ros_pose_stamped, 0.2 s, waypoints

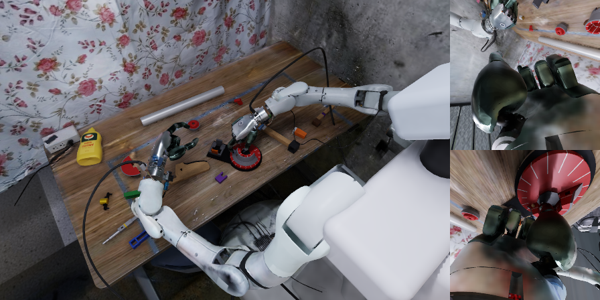R 463 29 44, -32 39 -86, -56 -81 -16, 27, tips 42 -138 243, 43 -174 243, 37 -138 147, 59 -137 142, 72 -143 123. L 506 215 253, -3 -95 -30, 99 -7 12, 50, tips -37 142 233, -35 204 231, -9 153 138, 12 156 132, 27 165 118. Camera -57 482 1002, 47 -35 -81, -59 -80 0
right_pose: {position: {x: 0.4634, y: 0.0286, z: 0.0436}, orientation: {x: -0.927, y: 0.268, z: 0.217, w: 0.147}}
right_gripper: {position: 0.0266}
right_thumb: {thumb_x: 0.0425, thumb_y: -0.1383, thumb_z: 0.2426}
right_index: {index_x: 0.0426, index_y: -0.1743, index_z: 0.2425}
right_middle: {middle_x: 0.0368, middle_y: -0.1376, middle_z: 0.1465}
right_ring: {ring_x: 0.0591, ring_y: -0.1370, ring_z: 0.1419}
right_little: {little_x: 0.0725, little_y: -0.1431, little_z: 0.1230}
left_pose: {position: {x: 0.5060, y: 0.2151, z: 0.2526}, orientation: {x: 0.612, y: 0.523, z: -0.400, w: 0.437}}
left_gripper: {position: 0.0505}
left_thumb: {thumb_x: -0.0370, thumb_y: 0.1418, thumb_z: 0.2330}
left_index: {index_x: -0.0350, index_y: 0.2036, index_z: 0.2310}
left_middle: {middle_x: -0.0092, middle_y: 0.1530, middle_z: 0.1375}
left_ring: {ring_x: 0.0123, ring_y: 0.1556, ring_z: 0.1316}
left_little: {little_x: 0.0266, little_y: 0.1652, little_z: 0.1183}

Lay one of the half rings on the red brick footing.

right_pose: {position: {x: 0.4670, y: 0.0234, z: 0.0576}, orientation: {x: -0.927, y: 0.265, z: 0.220, w: 0.148}}
right_gripper: {position: 0.0293}
right_index: {index_x: 0.0425, index_y: -0.1750, index_z: 0.2427}
left_pose: {position: {x: 0.5059, y: 0.2150, z: 0.2527}, orientation: {x: 0.612, y: 0.523, z: -0.401, w: 0.438}}
left_gripper: {position: 0.0530}
left_thumb: {thumb_x: -0.0369, thumb_y: 0.1420, thumb_z: 0.2329}
left_index: {index_x: -0.0349, index_y: 0.2032, index_z: 0.2310}
